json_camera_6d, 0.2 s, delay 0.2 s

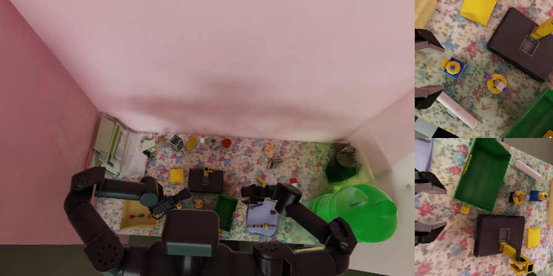R 196 307 1291, -51 28 81, -2 -95 32, 47. L -168 361 1269, 17 31 94, 46 82 -35, 55. Camera 1399, 1 -40 -92
{"right": {"position": [0.196, 0.307, 1.291], "rotation": [-0.859, -0.144, -0.491, -0.021, -0.949, 0.315], "gripper": 0.047}, "left": {"position": [-0.168, 0.361, 1.269], "rotation": [0.872, -0.490, 0.000, 0.458, 0.815, -0.354], "gripper": 0.055}}

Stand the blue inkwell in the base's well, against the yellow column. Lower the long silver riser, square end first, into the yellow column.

{"right": {"position": [0.228, 0.351, 1.272], "rotation": [-0.913, -0.078, -0.401, -0.054, -0.950, 0.308], "gripper": 0.048}, "left": {"position": [-0.166, 0.366, 1.269], "rotation": [0.787, -0.614, 0.061, 0.597, 0.733, -0.326], "gripper": 0.056}}
